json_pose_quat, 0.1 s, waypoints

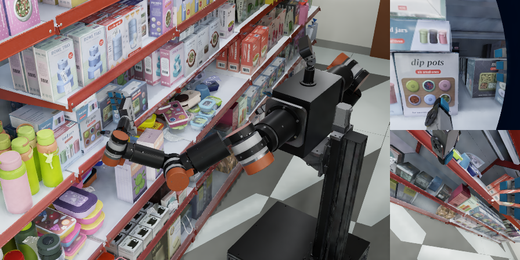R 566 -492 -278, 69 14 -71, -15 99 5, 141, tips -102 -34 150, -164 -200 127, -135 -219 125, -105 -237 123. L 707 613 96, 83 52 -19, 54 -71 45, 140, tips -104 35 147, -154 200 130, -124 218 129, -92 229 129. Base. Head 30 30. Camera -807 1923 1256, 52 -67 -52, -79 -61 0
{"right": {"position": [0.566, -0.492, -0.278], "rotation": [0.377, -0.060, 0.923, 0.050], "gripper": 0.141, "thumb": [-0.102, -0.034, 0.150], "index": [-0.164, -0.200, 0.127], "middle": [-0.135, -0.219, 0.125], "ring": [-0.105, -0.237, 0.123]}, "left": {"position": [0.707, 0.613, 0.096], "rotation": [0.025, -0.672, -0.380, -0.635], "gripper": 0.140, "thumb": [-0.104, 0.035, 0.147], "index": [-0.154, 0.200, 0.130], "middle": [-0.124, 0.218, 0.129], "ring": [-0.092, 0.229, 0.129]}, "base": [0.000, 0.000, 0.000], "head": [0.524, 0.523]}

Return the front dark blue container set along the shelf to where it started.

{"right": {"gripper": 0.142}, "left": {"position": [0.713, 0.590, 0.096], "rotation": [0.024, -0.672, -0.380, -0.635], "gripper": 0.142, "index": [-0.155, 0.201, 0.129], "middle": [-0.125, 0.218, 0.128], "ring": [-0.092, 0.229, 0.130]}, "base": [0.000, 0.000, -0.001], "head": [0.509, 0.524]}
